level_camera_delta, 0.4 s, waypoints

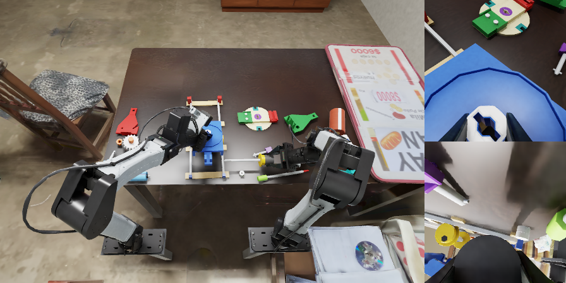R 236 779 382, -72 67 18, 4 30 -95, 40. L -10 701 449, 59 60 54, 74 -12 -66, 28. Camera 843, 1 86 51, 100 -2 0

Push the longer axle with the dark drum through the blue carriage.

R501501500500500500460 L496511492498500502472
